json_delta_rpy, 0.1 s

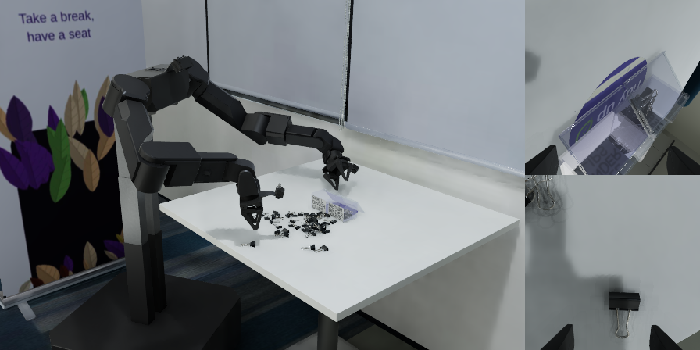R 433 -208 73, 14 8 -99, 37 -93 -2, 40. L 598 264 58, 40 -72 -56, 62 -24 75, 60. Camera 987 -1670 802, -32 88 -34, 94 34 0

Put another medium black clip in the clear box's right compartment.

{"right": {"position": {"x": -1.3, "y": -1.9, "z": -1.9}, "rotation": {"roll": -0.1, "pitch": 0.1, "yaw": 0.0}, "grip": 0.41}, "left": {"grip": 0.61}}
